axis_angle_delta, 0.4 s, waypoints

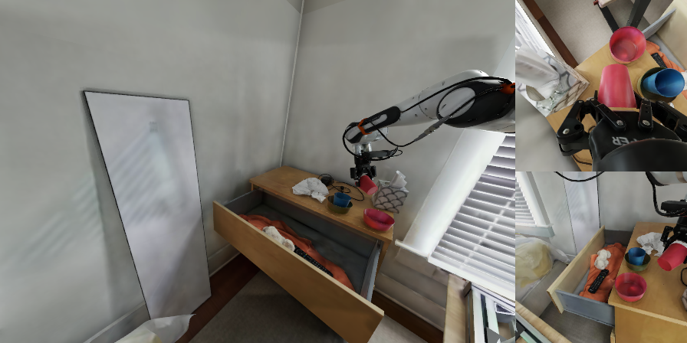R 489 -434 123, -37 9 -93, 43 90 -8, 75. Camera 245 522 461, 72 -60 -36, -62 -78 8

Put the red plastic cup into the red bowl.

position: -4.1 3.5 1.2; rotation: -0.69 -0.27 -0.67 21.3; gripper: 3.6
